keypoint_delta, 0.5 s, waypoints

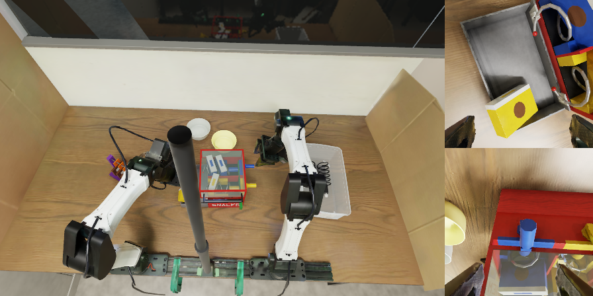R 154 838 488, -44 90 3, 3 5 -100, 54. L -141 845 405, 36 89 30, 91 -26 -31, 69. Camera 1008, 2 84 54, 100 -2 0

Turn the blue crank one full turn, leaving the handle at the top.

R498516499500503496500497487 L500500500504499498496501501
